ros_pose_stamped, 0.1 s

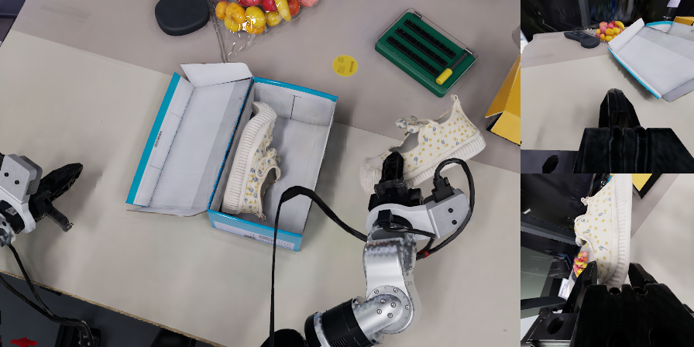R 448 -92 126, 89 10 -44, -32 -56 -77, 43. L 287 355 68, 91 -24 -34, -25 -97 1, 0. Camera 84 -36 883, 35 15 -93, 40 -92 0
right_pose: {position: {x: 0.4485, y: -0.0915, z: 0.1261}, orientation: {x: -0.762, y: 0.376, z: -0.443, w: 0.285}}
right_gripper: {position: 0.0428}
left_pose: {position: {x: 0.2870, y: 0.3554, z: 0.0681}, orientation: {x: 0.812, y: -0.099, z: 0.569, w: 0.077}}
left_gripper: {position: 0.0000}

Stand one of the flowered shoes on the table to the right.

right_pose: {position: {x: 0.4412, y: -0.0966, z: 0.0905}, orientation: {x: -0.733, y: 0.399, z: -0.406, w: 0.374}}
right_gripper: {position: 0.0000}
left_pose: {position: {x: 0.2870, y: 0.3553, z: 0.0681}, orientation: {x: 0.812, y: -0.099, z: 0.569, w: 0.077}}
